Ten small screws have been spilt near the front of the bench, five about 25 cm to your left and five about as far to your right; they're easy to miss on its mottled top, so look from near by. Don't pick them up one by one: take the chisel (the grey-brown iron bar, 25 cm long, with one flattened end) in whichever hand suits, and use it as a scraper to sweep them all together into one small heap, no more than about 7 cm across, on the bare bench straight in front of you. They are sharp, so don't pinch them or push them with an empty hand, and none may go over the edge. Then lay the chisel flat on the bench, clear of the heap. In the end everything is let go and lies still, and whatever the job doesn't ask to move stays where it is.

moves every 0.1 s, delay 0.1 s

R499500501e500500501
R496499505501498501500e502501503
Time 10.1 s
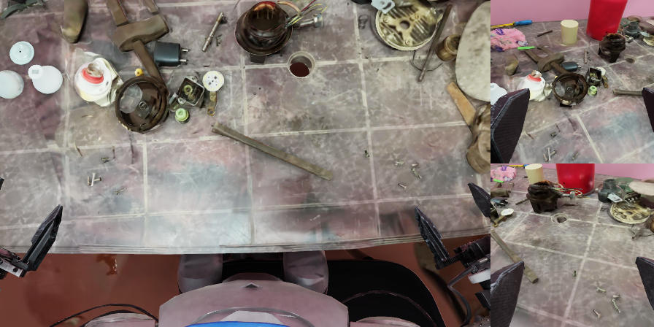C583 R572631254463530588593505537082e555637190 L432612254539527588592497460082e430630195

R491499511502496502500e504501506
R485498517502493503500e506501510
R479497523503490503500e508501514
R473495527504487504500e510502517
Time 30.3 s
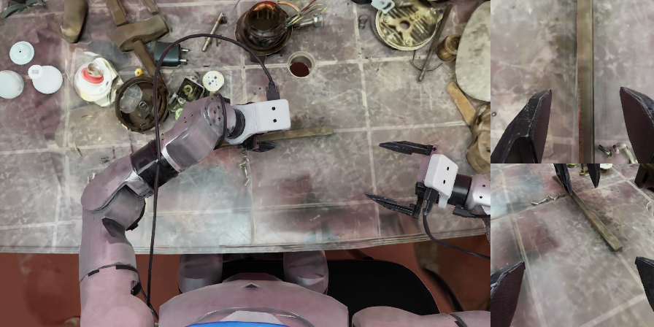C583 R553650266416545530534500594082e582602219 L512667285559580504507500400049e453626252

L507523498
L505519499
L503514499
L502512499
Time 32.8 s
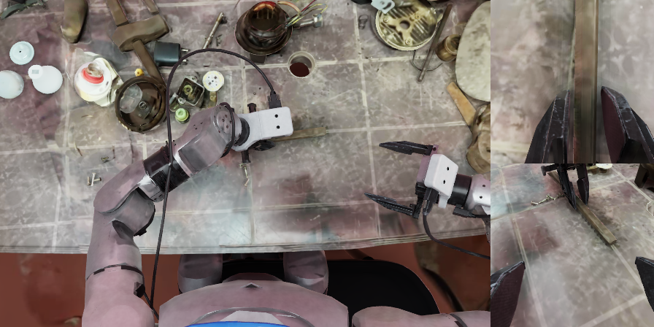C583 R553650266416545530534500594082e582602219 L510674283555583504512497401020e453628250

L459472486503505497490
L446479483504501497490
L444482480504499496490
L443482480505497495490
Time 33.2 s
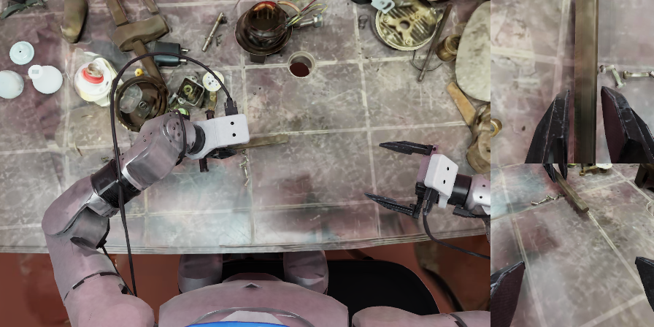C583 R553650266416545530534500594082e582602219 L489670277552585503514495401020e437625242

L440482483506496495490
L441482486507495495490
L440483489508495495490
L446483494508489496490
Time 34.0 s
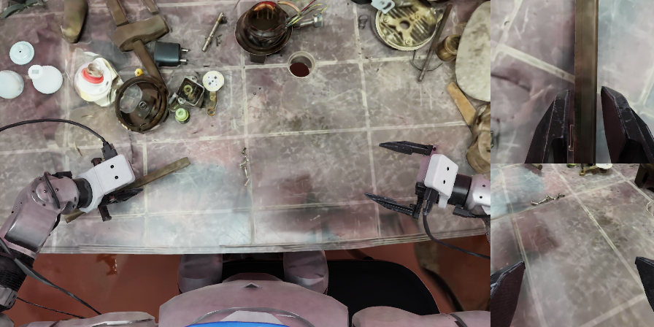C583 R553650266416545530534500594082e582602219 L445670260549585519546493412020e419607211

L464483511510463500490
L464482512510463500490
L461483511509463501490e505506471
L459485508508463501490e506510473
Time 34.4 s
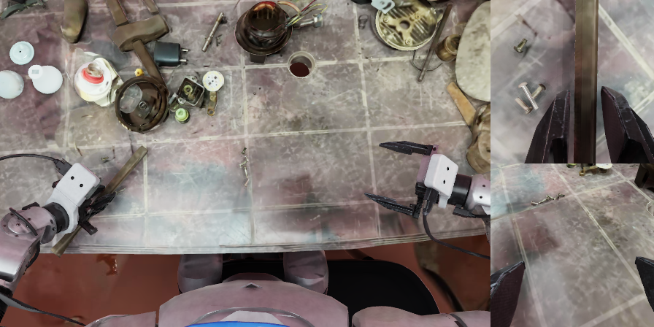C583 R553650266416545530534500594082e582602219 L431670257534585540581496441020e419602202

L458489502505463502490
L460494499503467502490
L463498500503470501490
L470504502504477501490
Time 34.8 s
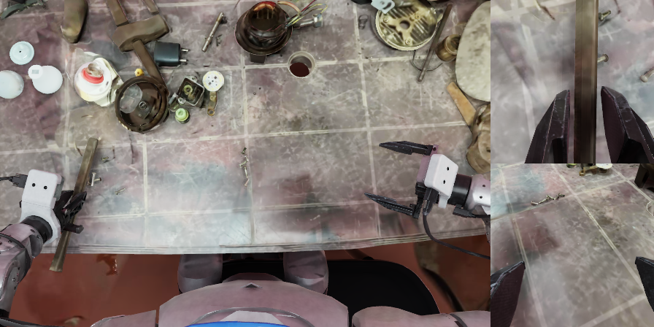C583 R553650266416545530534500594082e582602219 L418669256512584552598498480020e421606195

L475508503503483501490
L486505503503491501490
L492500503502496501490
L496495505503499501490
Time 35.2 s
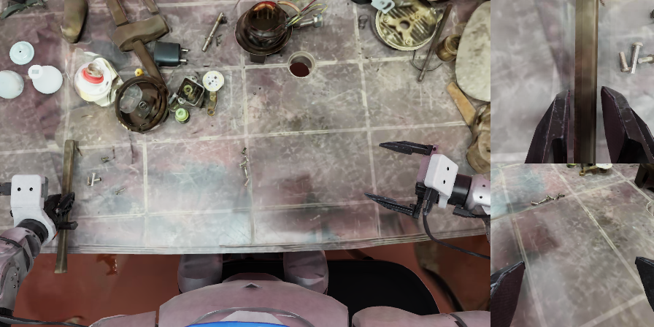C583 R553650266416545530534500594082e582602219 L412672255502584554600498499020e421609194

L497493507503500501490
L497493507503500502490
L497493507503500502490
L497494506503500502490
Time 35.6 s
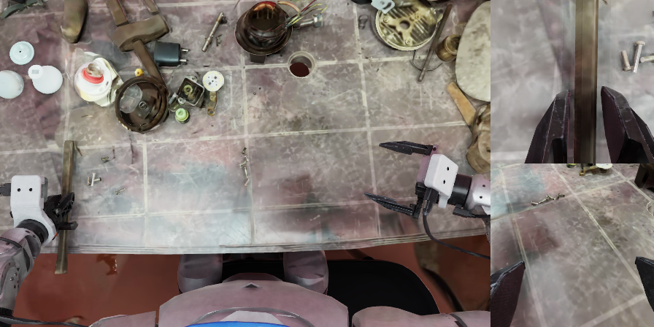C583 R553650266416545530534500594082e582602219 L411672255501584554600499500020e421609194

L499496505
L500498502
hold
hold
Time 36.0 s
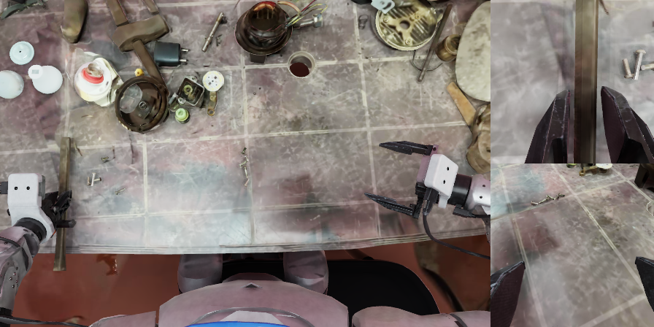C583 R553650266416545530534500594082e582602219 L411671257500583556600500500020e421609194

hold
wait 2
L500504500
L500508500
L504512500
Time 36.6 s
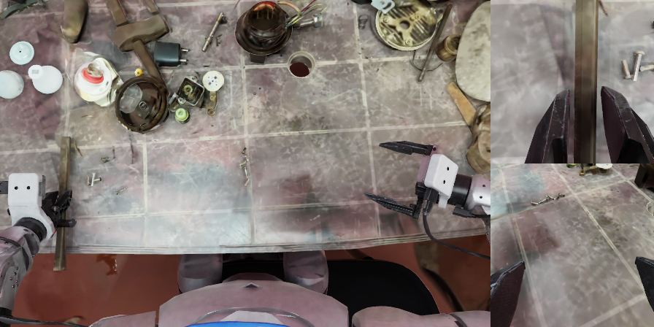C583 R553650266416545530534500594082e582602219 L411671257501583556600500499020e421609194

L507515497
L518512497
L527507499
L537503501
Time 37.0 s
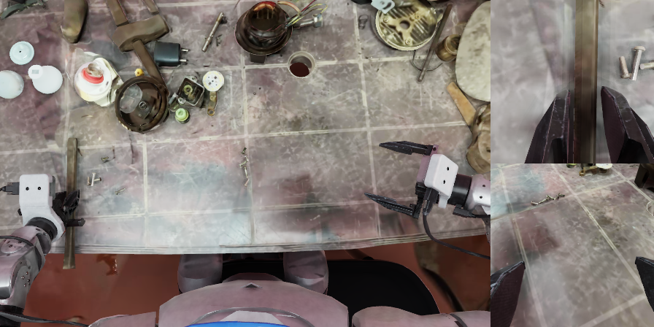C583 R553650266416545530534500594082e582602219 L414675257499582557600501500020e422612194

L542503500
L546503499
L549503499
L550503498
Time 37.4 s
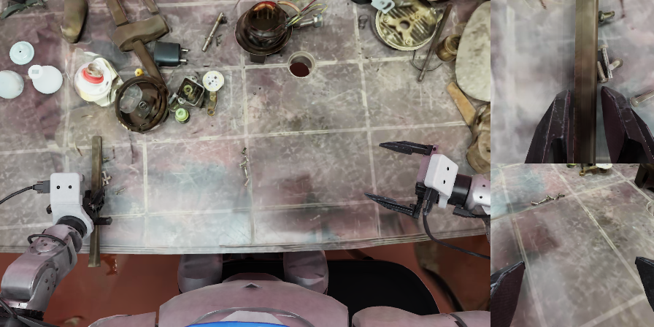C583 R553650266416545530534500594082e582602219 L427675258499582557600501500020e423615193

L550503498498502498490
L550504497498502498490e511527504
L551504496498502498490e513531506
L552504495498502498490
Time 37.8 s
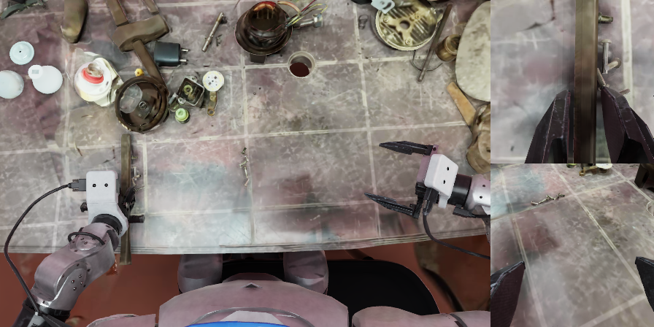C583 R553650266416545530534500594082e582602219 L440675259499582558600501501020e425621194

L551504494497503499490
L552503496497503499490
L553503497497504499490
L553503499497505499490
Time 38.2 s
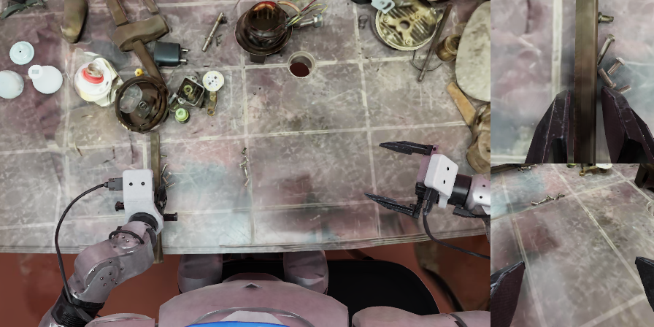C583 R553650266416545530534500594082e582602219 L457675259498581558600501503020e432633198

L552503501497505499490
L550503503498506499490
L548504504497507500490
L544503504498509500490
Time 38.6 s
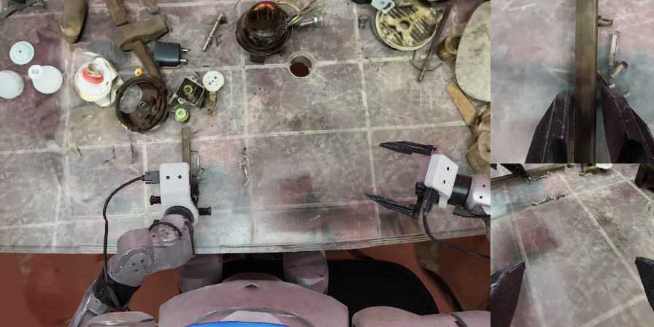C583 R553650266416545530534500594082e582602219 L472675262499582558600500502020e441643206

L542502504498510500490
L537501502499510500490e527510513
L535501501499510500490e526509511
L531501500499510500490
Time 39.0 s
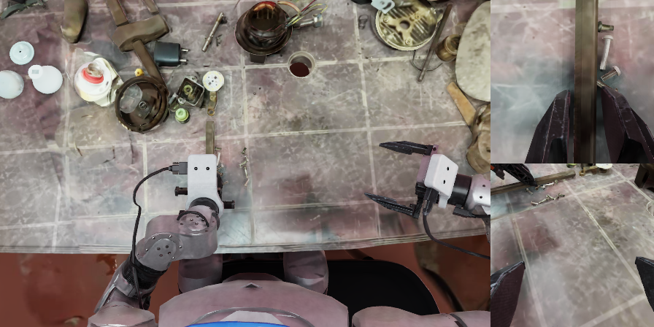C583 R553650266416545530534500594082e582602219 L482675265502582557600500497020e450647212

L527500501499510501490
L526500499499509500490
L525500498499509500490
L520500496500508499490
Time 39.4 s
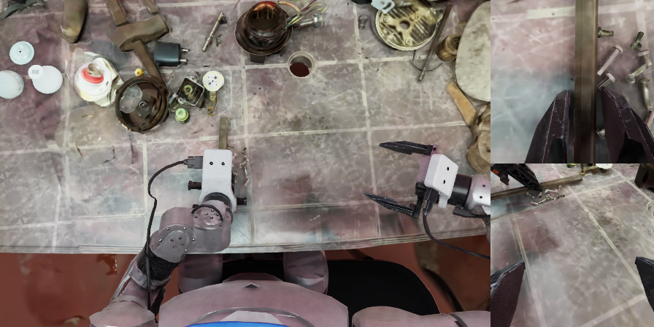C583 R553650266416545530534500594082e582602219 L487675267503582556600501493020e455648215

L517500495500508499490e510502499
L514500495500507499490e508502497
L513500494500506499490
L512500494500506499490
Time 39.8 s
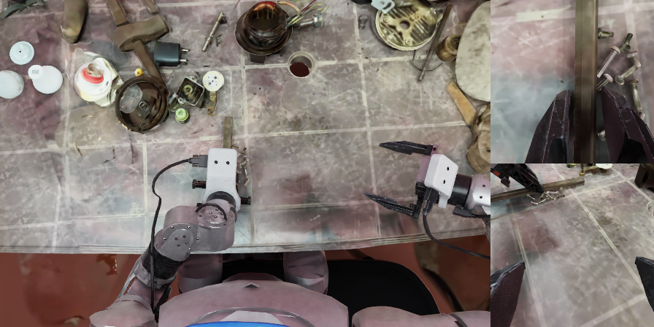C583 R553650266416545530534500594082e582602219 L489675267504582556600501492020e457649215

L512500494500506500490
L511500495499506499490
L508500496499504499490
L505500498
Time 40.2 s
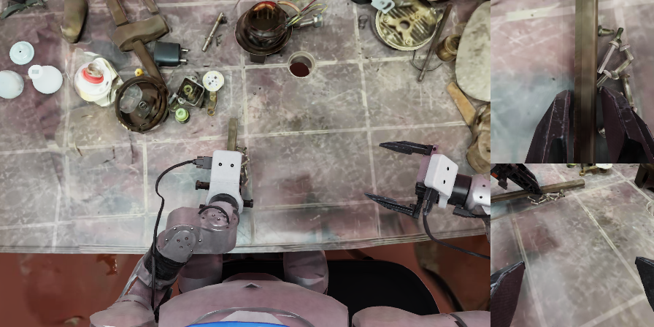C583 R553650266416545530534500594082e582602219 L490675266505582557599501489020e457649215

L504500499
L502500500
hold
hold
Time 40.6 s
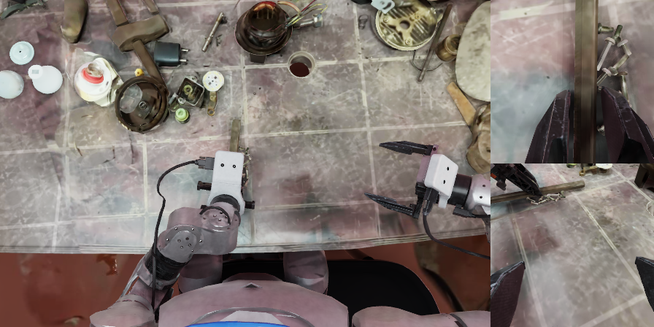C583 R553650266416545530534500594082e582602219 L492675266507583556599501487020e457649215

hold
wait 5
L491496501500507500490
L483491503500514500490
L474485505501524501490
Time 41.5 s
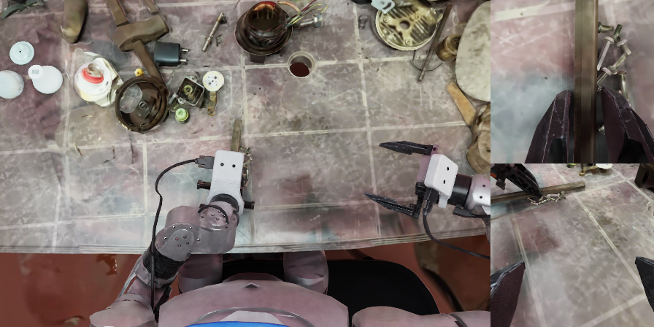C583 R553650266416545530534500594082e582602219 L491675266510583554598500481020e455648217

L471480509502528499490
L488479514502534497490
L503481518502535497490e468468535
L523486523502537498490e482467544
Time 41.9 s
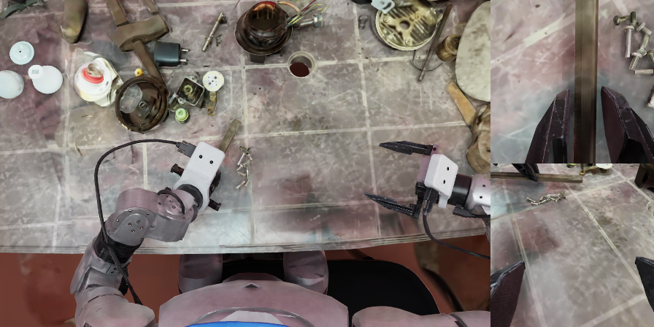C583 R553650266416545530534500594082e582602219 L484670268530584546584499446020e441640225

L528493526502537501490
L539494528502539498490
L538496528502539499490
L536496530504539499490
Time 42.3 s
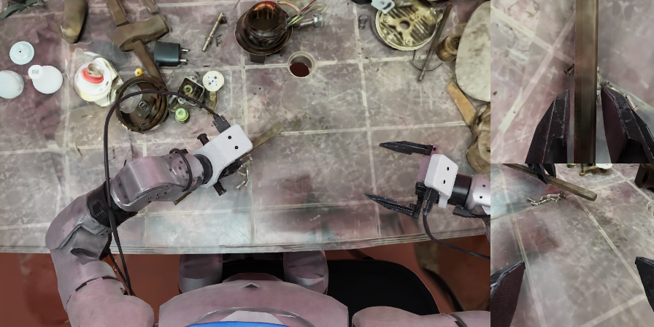C583 R553650266416545530534500594082e582602219 L494668273548583527554496416020e438630240

L538494531504540498490
L534496529505536498490
L528498529506531499490
L516503523505519499490
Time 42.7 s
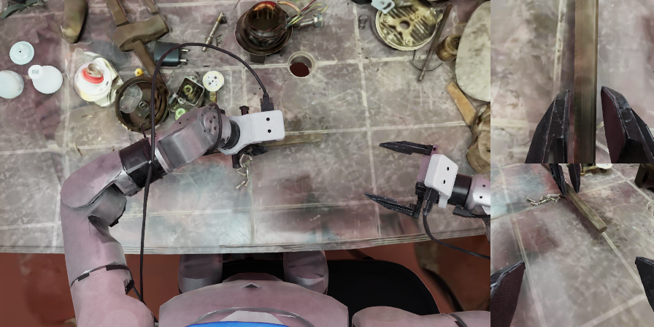C583 R553650266416545530534500594082e582602219 L509669280557582497504494400020e449620254

L507506520506509498490
L502506515506503498490
L502504512506501497490
L503499506505500497490
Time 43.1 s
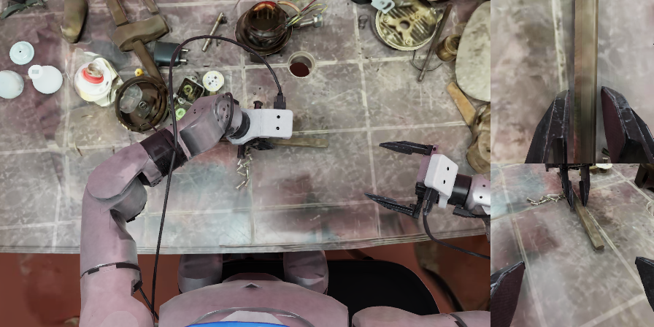C583 R553650266416545530534500594082e582602219 L512675282556582490490495401020e455621256

L501499502505499498490
L499499494504498499490
L499499488
L498499483
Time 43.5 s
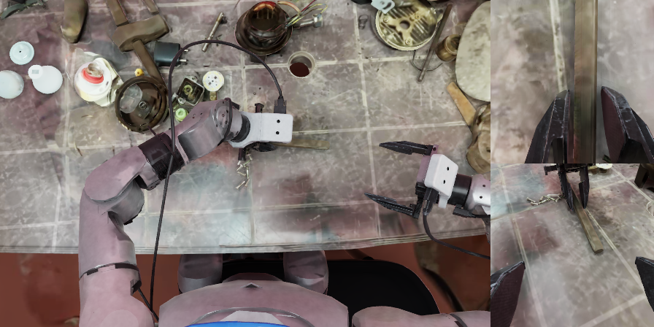C583 R553650266416545530534500594082e582602219 L513675281558581494489500401020e454622255

L498499482
L498499483e491508491
L498499485e493509492
L498499491
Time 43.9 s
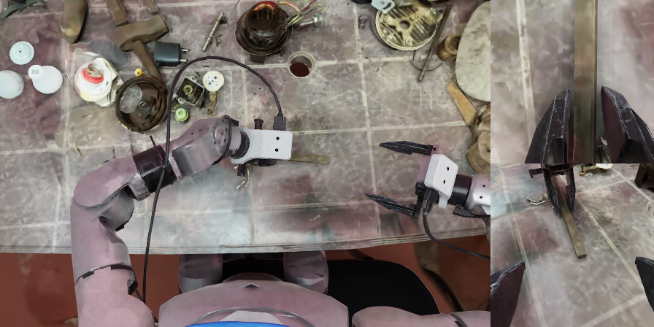C583 R553650266416545530534500594082e582602219 L513675274559581493489499401020e450623252

L496499496
L496499501
L496499503
L498497512
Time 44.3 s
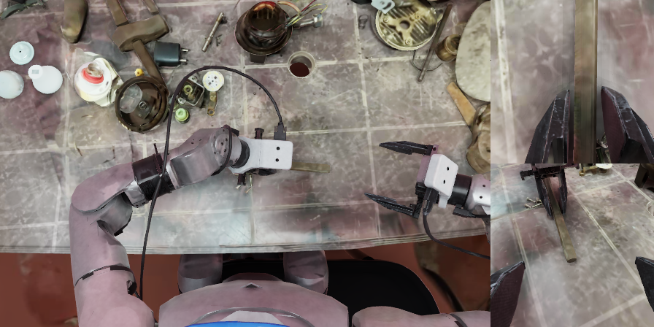C583 R553650266416545530534500594082e582602219 L513675270558581492489499401020e449625251

L499495520
L503493533
L507490543503497501490
L509489547505496501490
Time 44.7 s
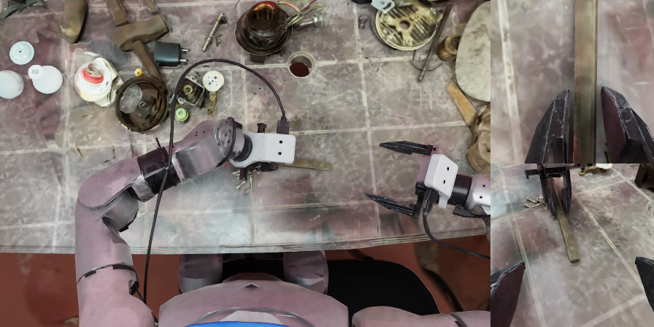C583 R553650266416545530534500594082e582602219 L514675273557581488487495401020e452624253

L509487543505497501490
L507488531505498499490
L503488522505498498490
L501488515504499498490
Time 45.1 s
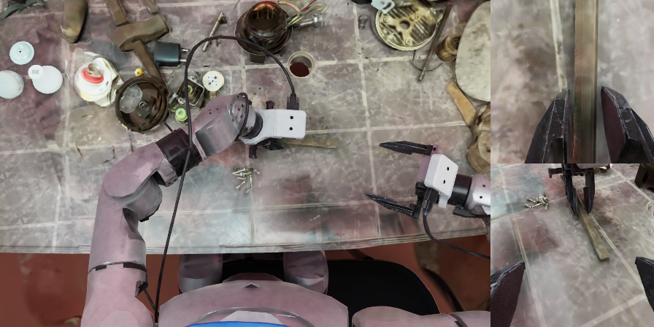C583 R553650266416545530534500594082e582602219 L517675282555583490490495401020e460622256

L502488513505499498490
L502488513505499498490
L502488513505499498490
L503489511504499498490
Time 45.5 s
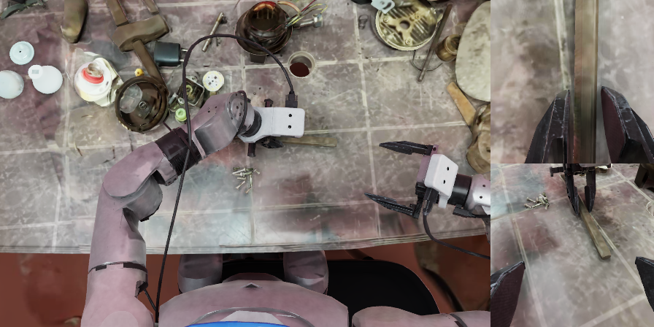C583 R553650266416545530534500594082e582602219 L516674283555583491490495401020e461622256

L503491507503500498490
L502496504
L501498502
hold
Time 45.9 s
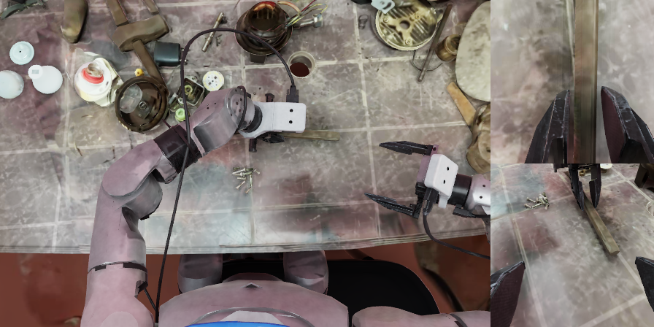C583 R553650266416545530534500594082e582602219 L517672286556583493490498400020e461621257

hold
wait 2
L500502500
L500504500
L500506499
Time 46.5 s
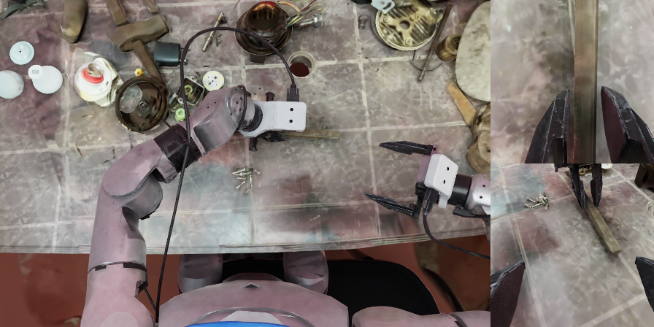C583 R553650266416545530534500594082e582602219 L517672286556582494490499400020e461621257

L499509499
L499510498
L499510498
L499507497499500500526
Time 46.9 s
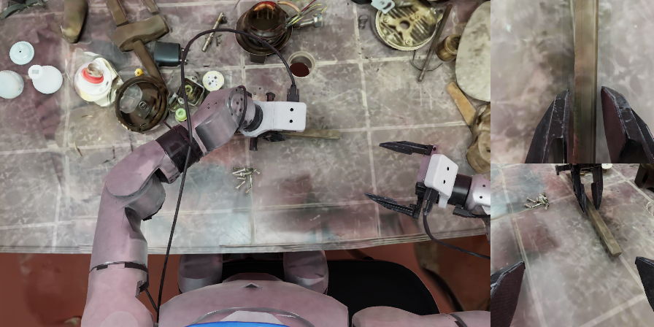C583 R553650266416545530534500594082e582602219 L518674286557582494490499400020e462622256

L499506497499500500526
L498505497499500501521
L496506497
L496507497
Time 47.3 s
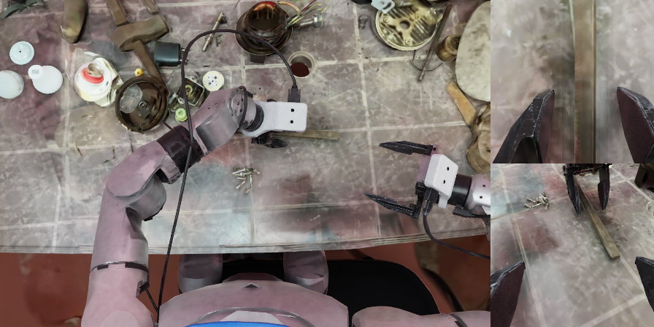C583 R553650266416545530534500594082e582602219 L518673286558581494489500401044e462622256

L496507497
L496506497
L494496498499499500500
L492486499499499498500
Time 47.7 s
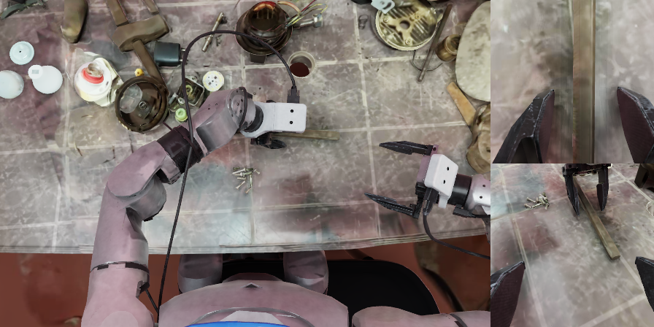C583 R553650266416545530534500594082e582602219 L517674286557582494490500401044e461622256

L487473498499500494538
L486463497499501490538
L481458496499501487525
L478458495498501485506
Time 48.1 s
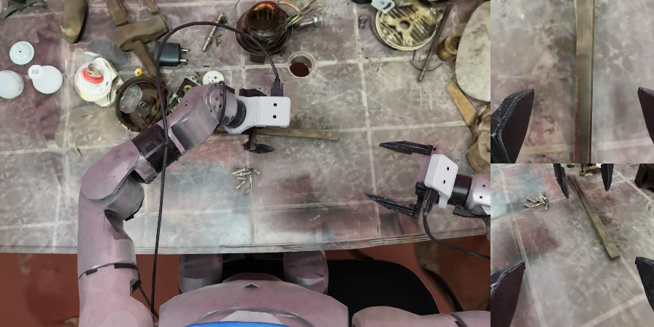C583 R553650266416545530534500594082e582602219 L510666287561579495492500400078e453619255

L480463494498502485500
L485467495499502486500
L494478496500502490500
L499487498500501494500
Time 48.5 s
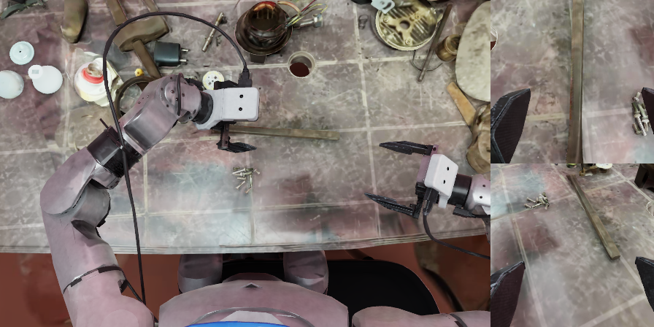C583 R553650266416545530534500594082e582602219 L502656286571570493491499400081e443617252

L503494498500501497500
L501496499
L501497499
L501497500
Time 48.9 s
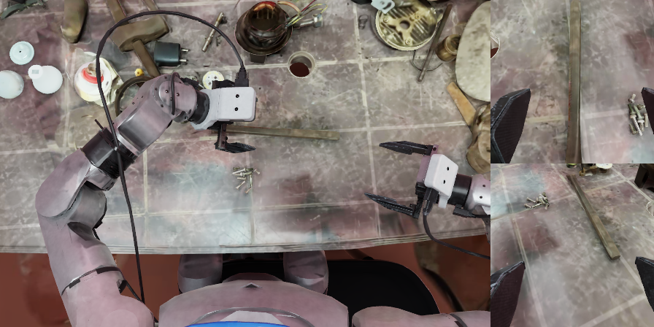C583 R553650266416545530534500594082e582602219 L503654286573568493490500400081e442616252

L501497500
hold
hold
hold
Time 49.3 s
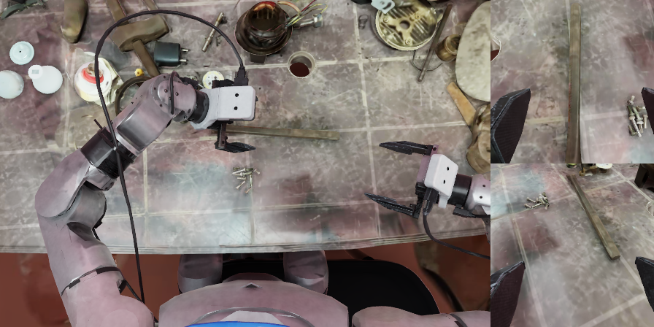C583 R553650266416545530534500594082e582602219 L503654286573568493491499400081e442616252

hold
hold
hold
hold
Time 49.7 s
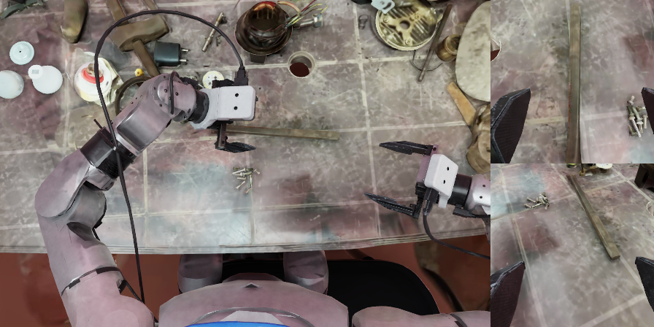C583 R553650266416545530534500594082e582602219 L503654286573568493491499400081e442616252

hold
hold
hold
hold
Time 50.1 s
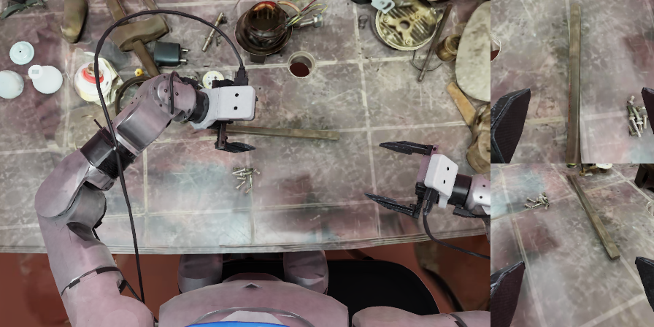C583 R553650266416545530534500594082e582602219 L503654286573568493490499400081e442616252

hold
hold
hold
hold
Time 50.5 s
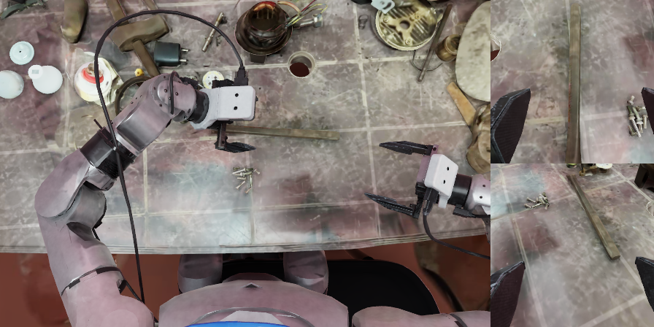C583 R553650266416545530534500594082e582602219 L503654286573568493490499400081e442616252

done
